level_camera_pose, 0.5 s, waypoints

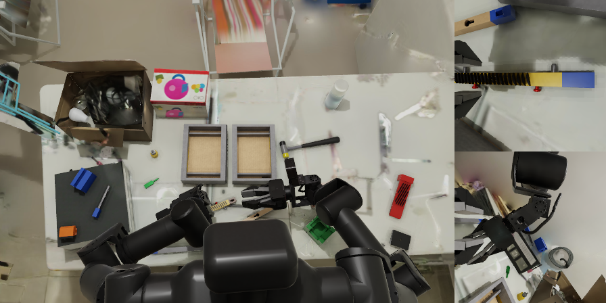R 43 1114 234, -99 12 -11, -3 51 86, 32. L -86 1247 229, 23 97 9, -38 0 92, 32. Camera 1308, -1 94 33, 100 1 0
R511778309401512489497551586032 L479812307523597509462500592032

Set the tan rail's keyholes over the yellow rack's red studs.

R514795305419552471481522596032 L478812307522597509462500592032
